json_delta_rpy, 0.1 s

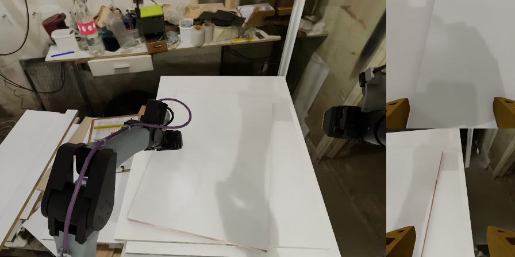R 361 -325 326, 75 -6 -65, -9 -100 -1, 60. L 524 103 36, 52 -14 -84, -2 -99 15, 71. Camera 6 -2 712, 65 1 -76, 1 -100 -1

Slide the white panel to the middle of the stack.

{"left": {"position": {"x": 1.7, "y": 3.7, "z": 0.1}, "rotation": {"roll": 0.2, "pitch": -0.1, "yaw": 0.4}}}
